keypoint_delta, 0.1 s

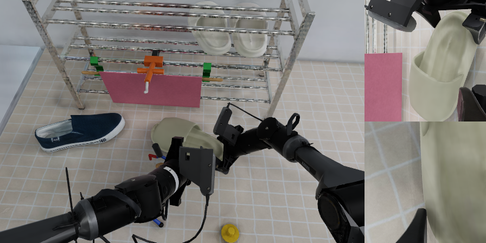R 100 727 406, -52 82 24, 40 -1 92, 92. L 13 586 299, 33 69 64, -5 69 -72, 15. Camera 764, 0 81 58, 100 0 0

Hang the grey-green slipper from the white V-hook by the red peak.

R495517512513496526472499454 L500500500501489511499510490
